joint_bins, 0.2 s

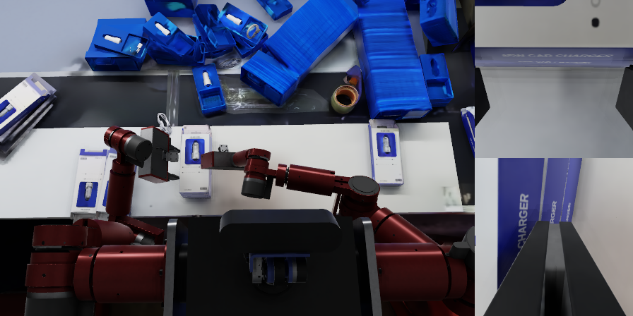R joints 145 -123 4 45 49 -56 -103, 338 132 70, 16 47 -87, 9 -88 -46, 0. L joints -94 -102 111 -117 -13 115 62, 340 262 71, 0 -40 -92, -100 -1 0, 78. Camera -16 48 1285, 29 1 -96, -1 -100 -1

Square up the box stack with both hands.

127 128 127 125 129 130 126 0 129 123 124 131 134 128 135 255
